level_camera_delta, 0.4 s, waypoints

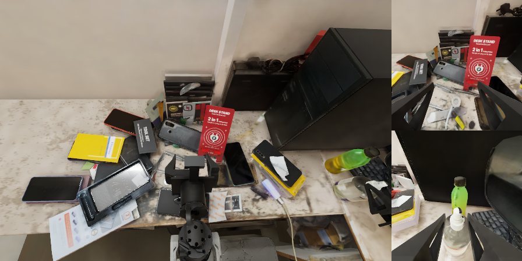R 552 467 87, -16 21 96, 99 1 17, 44. L 14 455 159, -3 36 93, 100 1 3, 89. Camera 586, 5 88 48, 100 -6 0

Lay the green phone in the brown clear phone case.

R504487474498501499501
